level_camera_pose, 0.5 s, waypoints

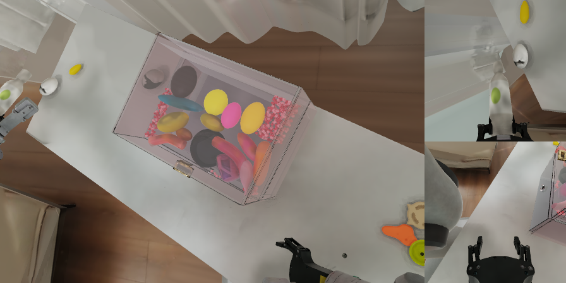R -138 725 -164, -77 63 9, 11 -1 99, 68. L -971 694 210, -58 53 61, 19 82 -53, 36. Camera 847, -37 92 12, 93 37 0
R465681209423563509511499599068 L257673302442553561519582447036

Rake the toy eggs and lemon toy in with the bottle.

R465681209423563509511499599069 L257674303442553562516582445000
